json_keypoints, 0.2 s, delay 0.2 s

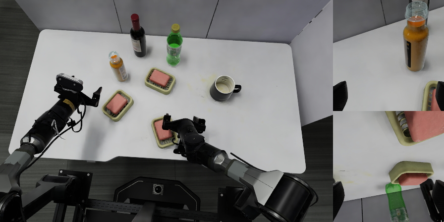R 267 -76 116, 60 16 -78, -2 98 18, 98. L 348 276 176, 82 -12 -56, -26 -95 -17, 99. Camera 41 -29 921, 30 1 -95, 8 -100 1
{"right": {"points": [194.4, -95.0, 210.0, 268.4, -134.2, 105.6, 265.5, -17.8, 126.9]}, "left": {"points": [250.2, 291.2, 243.5, 332.6, 220.1, 165.6, 363.5, 332.8, 185.8]}}

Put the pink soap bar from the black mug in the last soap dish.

{"done": true}
